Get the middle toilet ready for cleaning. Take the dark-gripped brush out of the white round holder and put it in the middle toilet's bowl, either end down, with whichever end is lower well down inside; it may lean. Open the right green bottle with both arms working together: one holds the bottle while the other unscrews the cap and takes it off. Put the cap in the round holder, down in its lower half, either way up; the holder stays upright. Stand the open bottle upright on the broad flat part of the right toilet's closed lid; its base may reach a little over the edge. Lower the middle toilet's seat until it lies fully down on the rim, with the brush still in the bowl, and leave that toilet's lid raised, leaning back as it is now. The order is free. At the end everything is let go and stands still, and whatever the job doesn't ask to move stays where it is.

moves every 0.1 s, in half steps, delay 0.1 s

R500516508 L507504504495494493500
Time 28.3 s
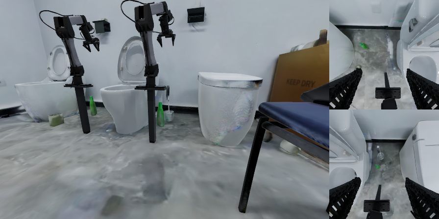C516 R507455545516586549596497473094 L334457589513589543597498475094

R501530516502500498500 L516508510491488486500
R500544527504502499500 L527514516485480474495
R501540533511502496500 L537516520483474466495
R499536541518502494495 L545512520482472459494
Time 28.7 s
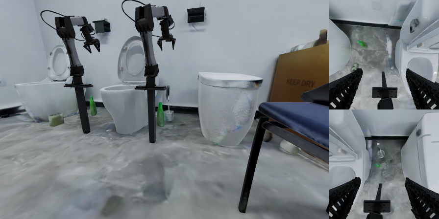C516 R507463547514588545596499473094 L335459591515591539598492482091

R502536546520504492495 L549508519481470457500
R504538550520506492495 L551506519481468457494
R507540555520506492500 L553504522479468457500
R509540555522506492500 L553500522478466458495
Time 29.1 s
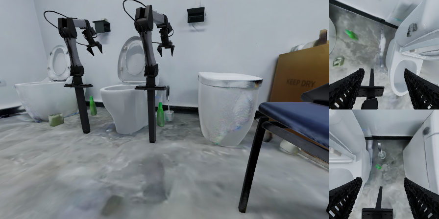C516 R506475552513587547597500474088 L340464593525592531597474499084

R509538555522506491500 L552498524478466458500
R510538557522506491495 L552498524478466460495
R510536559522506491495 L550498523476466460500
R511540562522508492495 L550498523475468462495
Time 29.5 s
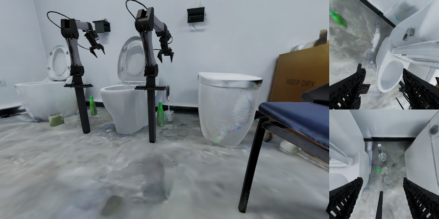C516 R505486558515585550596499473085 L346467596535591524590460520078

R511546562520508492500 L550496523473468462500
R509552563518506494500 L551496521471468463495
R509554563518506494500 L551496519471468463500
R511550564518506494500 L549496519469468465494
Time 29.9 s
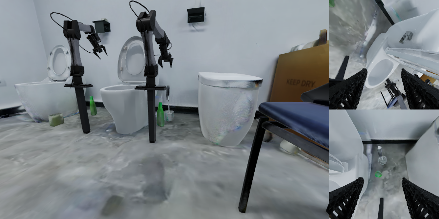C516 R505496563516583554596499472081 L351469599544588518580453538073

R511550564520506494500 L550496517467468464500
R509550563520506494494 L547496518466468466495
R509550563520506494494 L548496516464468466500
R507550565520506494495 L548494516464470468495
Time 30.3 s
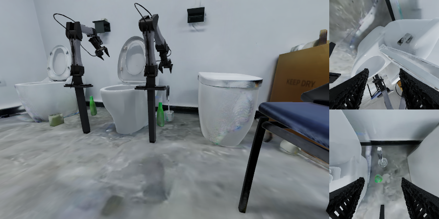C516 R506508570517581556596500471079 L356471601553584511565451558066

R508550565520506494500 L546494516462470467500
R507550563520506494500 L546494514462470469495
R507550563520508494500 L544496514460470469500
R507550563520508494495 L545494512458472468495
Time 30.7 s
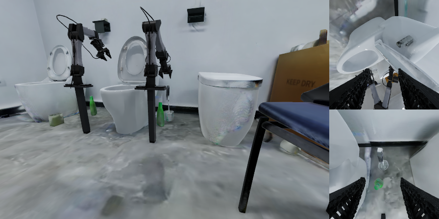C516 R506521577518578559596500471074 L361474604562578505547458578060

R507550563520506494495 L544494514457472470500
R507550561520506494495 L544494514455472472495
R508546557520506494500 L543492511457474472500
R506526546517506496500 L533488507468480477500
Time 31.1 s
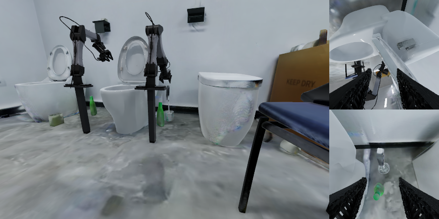C516 R506533584520576562595500470069 L366476606570572499531471590054

R505520542515506495500 L529488506470484479500
R505514542515506495500 L528488504471486482500
R503520542513504495500 L527492506471486482500
R504518540513504497500 L526494504473488484500
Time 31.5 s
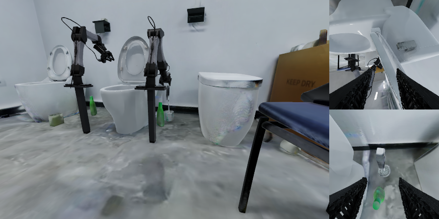C516 R506539587521574564595500469068 L369476607574567497521481596053

R506500538513504497500 L522490501481492486500
R507486536513504497500 L524492503475490484494
R507478534513504495500 L526494504471488482494
R507478532511504496500 L527496506467486481500
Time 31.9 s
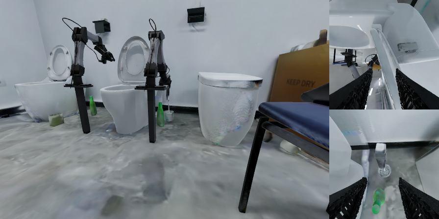C516 R506543588521574564595500469068 L370477608577564495515489598049

R506480530511504496500 L527494506465486480500
R504482529509504496500 L528494504463486482500
R503486523509504498500 L530494504463486482500
R503494513 L524490503471490483500
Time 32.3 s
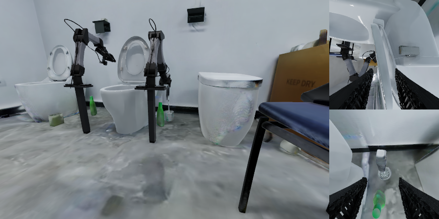C516 R506541591523571567595500468068 L373478609581559492508502600048

R503500505 L520486500481494486500
L515484499488496489500
L513484499490498490500
L513486499492498490500
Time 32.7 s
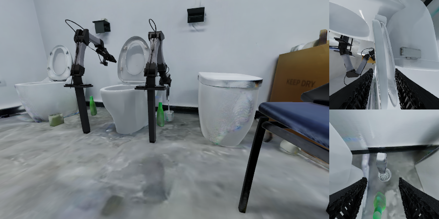C516 R506541592524570567594500467068 L374479610582556491505509600048

L513486497492500490500
L509490496493500492500
L507494497495500495500
L503498495494500499500
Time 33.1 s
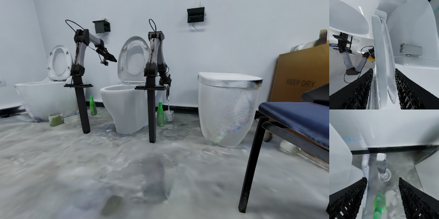C516 R506541592524570567594500466068 L375477610584553491504510599048

L501500496
L499502496
L497502493
L497502493
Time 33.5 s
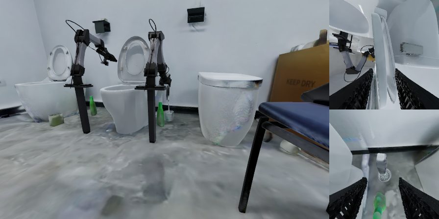C516 R506541592524570567594500466068 L376477611585552491505510599048

L499502496
L499502496
hold
hold
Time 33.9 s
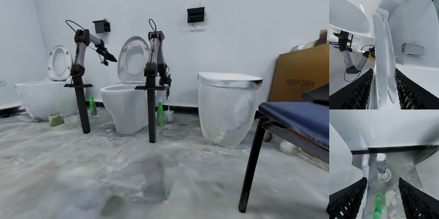C516 R506541592524570567594500466068 L376477610585552490504512599048

hold
R504518517 L513504497
R508534537 L528506494
R513550554498500500500 L542508493
R514556556 L548508496
R514552556498502500500 L547500502511496498500
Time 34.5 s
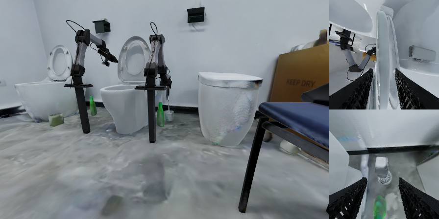C516 R508547599524571567594500466068 L380479607584552486506518598048

R515548552 L542490505515496499500
R512538539 L531480509519496498500
R509532524496502501500 L524474511521496498500
R507520508 L510476510519494498487
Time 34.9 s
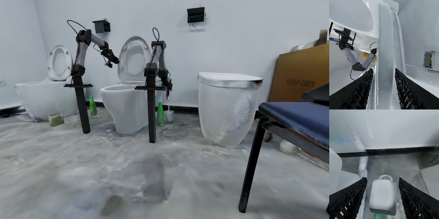C516 R510554607524570567594500466068 L387482606584552484506521598048

R502512498 L504476509518496500487
R500514490494502501500 L500476510518496500494
R501516486491502502500 L498476510518498500500
R501516486491502502500 L498476508518498500500
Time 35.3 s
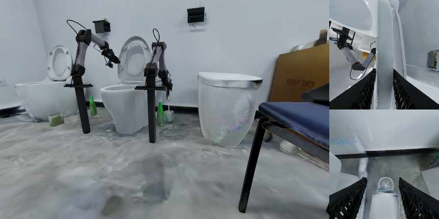C516 R510554610524569568594500466068 L388482606584552485505521598035

R501516486492502500500 L498476508518498500500
R501514488494502501500 L495470487526502495500
R500512490 L492468463530506494500
R500508492 L486470440535512491500
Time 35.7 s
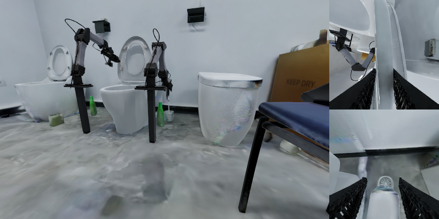C516 R510555609524571566594500466068 L388479606584552490505512599035

R501506494 L486464421537518490500
R501504496 L489462428534518487500
R500502498500500500460 L492462425536520485500
R500502498500500500460 L495464417538522484500
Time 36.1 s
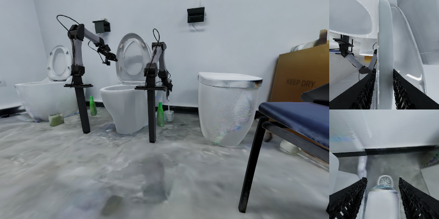C516 R510556609524571566594500466058 L385477596584553494509497600036

R500502498500500500460 L497472420534522485500
R500502498500500500471 L498478416534524483500
R498502498500500500474 L496488413535526481500
R498502498500500500474 L496500423529524482500
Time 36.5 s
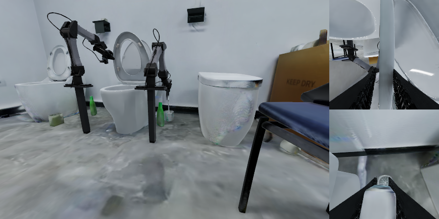C516 R511556609524571566594500466026 L383474583586551497516479597036

R500500498500500500474 L496506421529526480500
L496512423532528476500
L495516436529524480500
R497478493 L495520440533526479500
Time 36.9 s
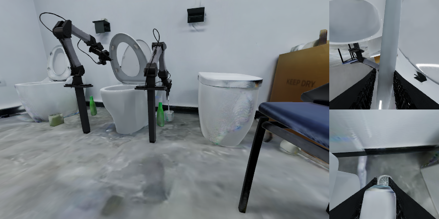C516 R511556609524571566594500466026 L381477570588547494524466591036

R497456487 L492526441538528475500
R497454487 L496522454533524479500
R497424487 L494522462533524479500
R497396493 L495518466536524477500
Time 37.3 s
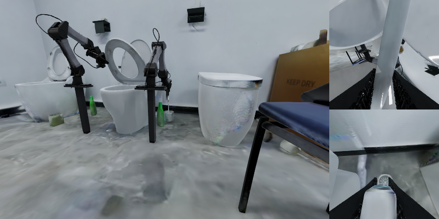C516 R510556606524573564594499465026 L379483559590542489531455583036

R498374500 L493522464536524477500
R500358508509498498490 L492528463536522477500
R501356513511498498490 L492528463536524477500
R502362511509498498490 L491528465534522477500
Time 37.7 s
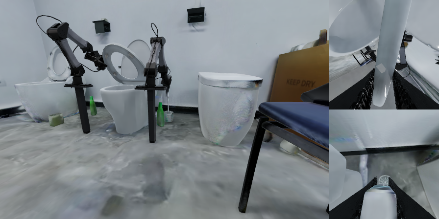C516 R510546605524574562594499465026 L378488554591538485536443574036

R499360512509498498490 L493528468534524475500
R501352516511498498490 L493532468530524474500
R500346518511498498490 L494534470528522475500
R499340512513496497490 L494534472528522475500
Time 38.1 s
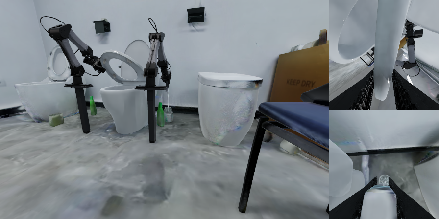C516 R509535603523576561594499465026 L376496548591535480540430559036

R495340505513496497490 L495532474530520474500
R493342496513494497490 L497534475528520473500
R488342489513492497490 L497534477530516474500
R486344481513490497490 L498536481532516474500
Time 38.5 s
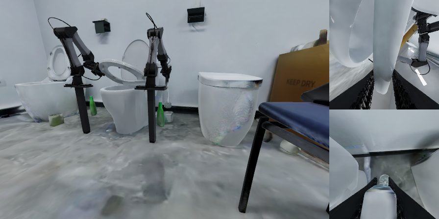C516 R509521603523576561594499465026 L375504543590533473542421545036

R481346475513488497490 L499538484532514474500
R485372484513488497490 L502522492525508479500
R480376479515486497490 L501522496523508478500
R474378470515484497490 L501524496523508480500
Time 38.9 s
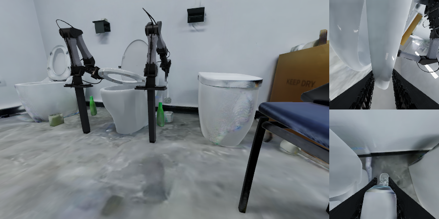C516 R508506598523576561594499466026 L374513538589532468541413528036

R468368456515482497490 L501534494523508478500
R473380465515484497490 L502524498521504480500
R470386461515482497490 L502522500520502482500
R465398454511480498490 L504522501520502482500
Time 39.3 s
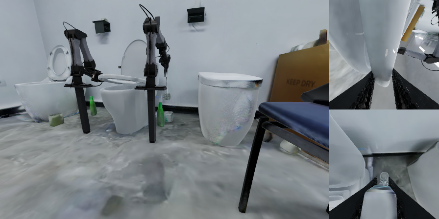C516 R506496593522575563595499468026 L373519537588531466539410518036

R459394442511480498490 L504526501521502480500
R465400452513482499490 L504518501516500481500
R463398451513480499490 L499514504514500483500
R460402446511480498490 L492510507512500482500
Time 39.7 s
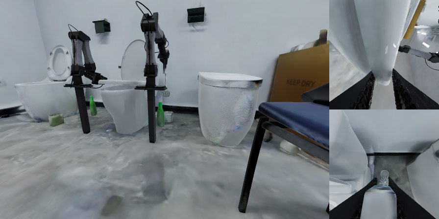C516 R503487585519575564596499472026 L373524536588532465537407507036

R456396439510478500490 L488510508510498484500
R461398451513480499490 L492504509507498485500
R459388452516480499490 L482490508505498487509
R458386450517478498490 L471482512499498487509
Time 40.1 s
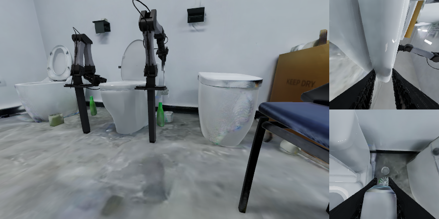C516 R499480576516576563597499477026 L371529537588533466534406498038

R454384439515478499490 L459476512492498488505
R458396450515478497490 L467478493488502491500
R451382434515476499490 L477434483470508498500
R444374416515474499490 L487390485455508501500
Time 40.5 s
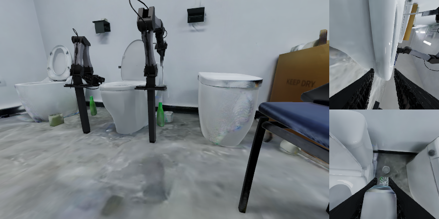C516 R496471570513576564598500480026 L366529543591532473531405494044

R442370410513474499490 L490398490459506501500
R442376408515474499490 L496424483464504498500
R445394414512474501490 L498456469462504498500
R454424431508478500490 L498470471466502497500
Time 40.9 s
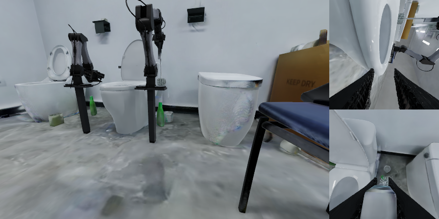C516 R492457561510574567599500486026 L364519545590531469533406499044

R456434437506478501490 L498476479472502498500
R459436444508480500490 L498478481476502499500
R460432448512480501490 L499482484478502497500
R463436453513482499490 L501486488482500498500
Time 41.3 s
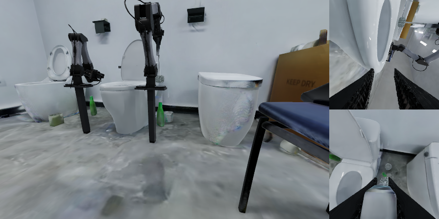C516 R488450553506575565600500491026 L364517543589529465533406506044

R466442458515482499490 L500488492488500497500
R468444460515484499490 L499492496
R469446463515484499490 L500496498
R471444465516484499490
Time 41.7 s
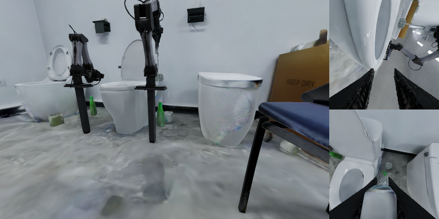C516 R486447549504576565600500494026 L364515541589526463532406512044

R470446467516484499490
R470448467516484499490
R472450469516486499490
R475454474516486499490
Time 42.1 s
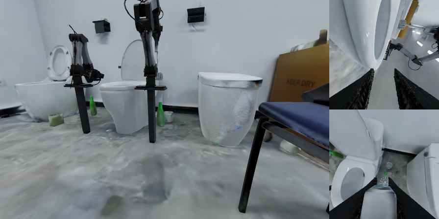C516 R485444547503576565600500495026 L364515541589525463532406512044

R476458477516486499490
R476458478516488499490
R478458481516488499490
R478458481516488499490
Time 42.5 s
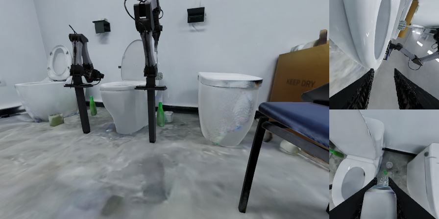C516 R484444546502576565600500496026 L364515541589525463532406512044

R481462484516490499490
R486476487510492500490
R493490496504496501490
R497500503
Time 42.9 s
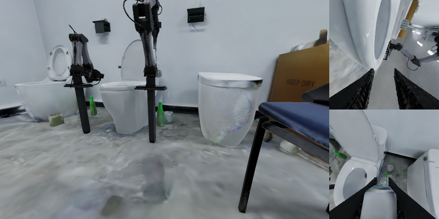C516 R482438543500571571600500500026 L364515541589525463532406512044

R501506506
R503506507
R503506507
R503506507
R503504505
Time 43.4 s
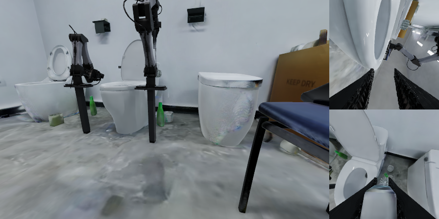C516 R482438544499571571600500501026 L364515541589525463532406512044

R502502502
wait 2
R472500506500494500490
R443498510500488500490
R421496514500486500490
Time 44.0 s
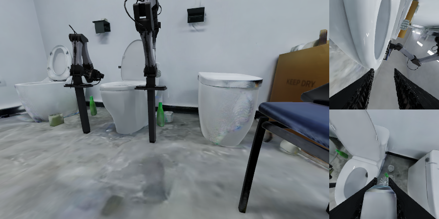C516 R478439544496572570600500506026 L364515541589525463532406512044

R427494515502492500490
R435488519504498499490
R468484518506506499490
R467478521508506500490
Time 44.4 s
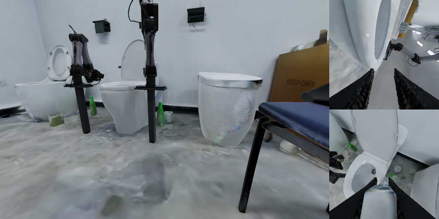C516 R463440544485574566598501521026 L364515541589526463532406512044

R456478523510504500490
R435478525511498498490
R456482523508502500490
R460480526510504502490
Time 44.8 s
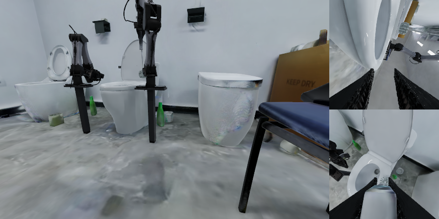C516 R451440546479574564595501530026 L364515541589526463532406512044

R454478525510502502490
R433476525510498500490
R452478524510500502490
R453482527510502502490
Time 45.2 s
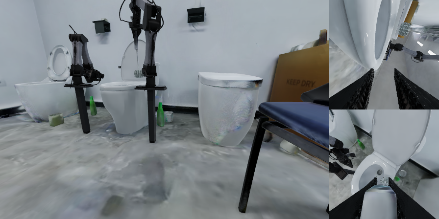C516 R440439547475574562593501537026 L364515541589526463532406512044

R449482526510500502490
R431478526510496502490
R447480526509500504490
R451496528510500502490
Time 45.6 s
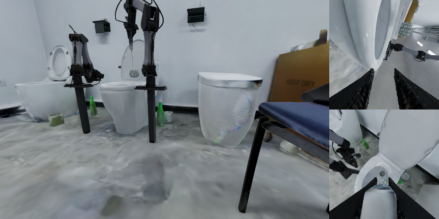C516 R429439549470574560590501544026 L364515541589526463532406512044

R449508526510500502490
R435516527510496502490
R438546530506498501490
R452572531504500499490
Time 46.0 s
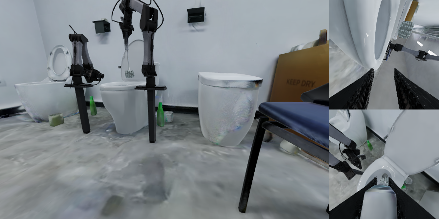C516 R421439549465572560587501549026 L364515541589526463532406512044

R463584529
R479544522509504504490
R490526518514506509490
R501524516518508512490
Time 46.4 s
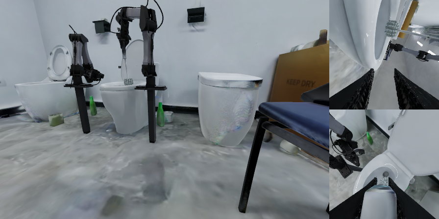C516 R413457551468578554585499553026 L364515541589526463532406512044

R503548513514508509490
R504532511512508509490
R501532515512508509490
R499536516514508511490
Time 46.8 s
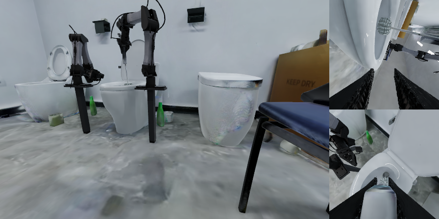C516 R413467552467577555585499553026 L364515541589526463532406512044

R501552513514508509490
R502534511512508509490
R499532512512508509490
R499534516514508511490
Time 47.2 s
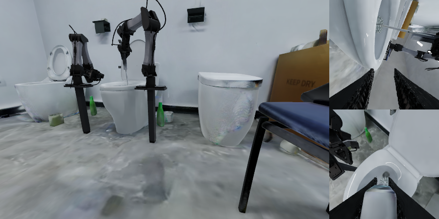C516 R413479552467577555585499553026 L364515541589526463532406512044

R501554515514508509490
R503536513510508508490
R499534514512508509490
R496536518514508511490
